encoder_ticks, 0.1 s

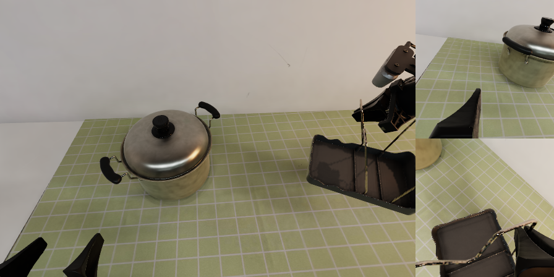R joints -10 91 -72 32 52 -73, 400 -278 198, 47 32 -82, 71 -69 14, 3. L joints -3 -1 1 0 22 -9, 175 288 144, 94 -5 -35, 0 -99 13, 100. Camera 93 41 489, 66 2 -75, -1 -100 -4
1934,3089,1227,2407,2639,1215,3,2009,2040,2065,2044,2303,1949,100

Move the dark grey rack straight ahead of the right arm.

1855,3104,1256,2469,2700,1038,0,2009,2040,2065,2044,2303,1949,100
